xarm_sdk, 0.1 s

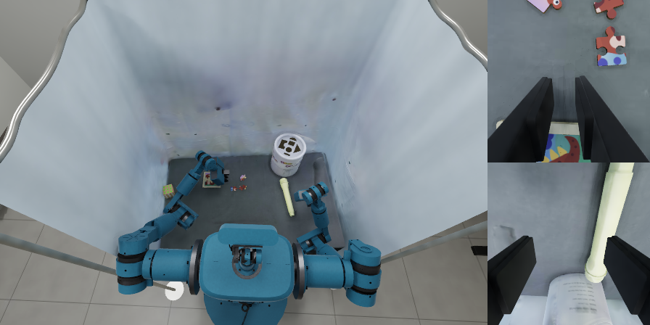R 417 -300 123, 26 5 -96, -19 98 0, 54. L 552 142 44, 5 -36 -93, -99 -11 -1, 16. Camera -124 6 1382, 51 2 -86, 4 -100 0
right.set_servo_cartesian([416.6, -300.3, 123.0, -179.9, 15.3, -168.8])
right.set_gripper_position(637)
left.set_servo_cartesian([552.0, 141.6, 43.9, -179.1, -21.4, -84.2])
left.set_gripper_position(193)

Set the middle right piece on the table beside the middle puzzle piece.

right.set_servo_cartesian([416.5, -300.0, 123.2, -179.9, 15.3, -168.8])
right.set_gripper_position(640)
left.set_servo_cartesian([562.4, 181.4, 39.0, -179.7, -22.8, -85.5])
